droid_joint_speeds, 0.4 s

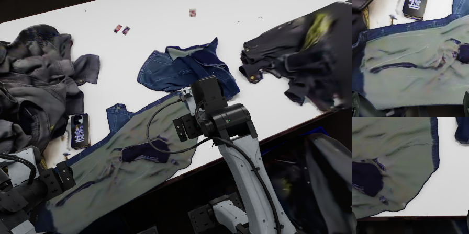R joints -1 76 90 -79 -2 -4, 283 -169 279, 43 2 -90, 6 -100 0, 98. L joints 24 76 94 -83 7 16, 254 265 295, 43 7 -90, 13 -99 -2, 98. Camera 77 -30 826, 40 -15 -90, -35 -94 0

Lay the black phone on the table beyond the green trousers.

[0.47, 0.01, -0.23, 0.31, 0.24, 0.40, 0.00, 0.49, -0.03, -0.17, 0.05, 0.12, 0.26, 0.00]
